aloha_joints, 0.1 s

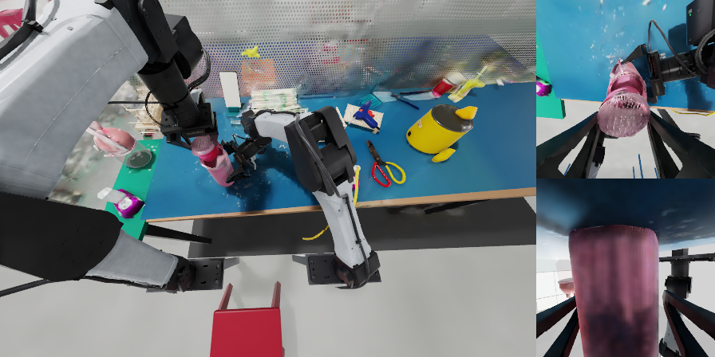R joints 30 141 105 -53 -69 92, 318 137 69, -47 81 -36, -87 -49 1, 98. L joints -13 103 106 -93 0 -24, 312 153 222, 1 -1 -100, 18 -98 1, 62. Camera 52 -4 554, 42 -3 -91, -4 -100 1
[-0.236, 1.792, 1.857, -1.623, 0.005, -0.419, 0.63, 0.531, 2.456, 1.831, -0.934, -1.206, 1.598, 0.99]

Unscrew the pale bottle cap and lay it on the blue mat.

[-0.177, 1.698, 1.898, -1.608, 0.005, -0.456, 0.53, 0.488, 2.397, 1.805, -0.949, -1.258, 1.599, 1.00]
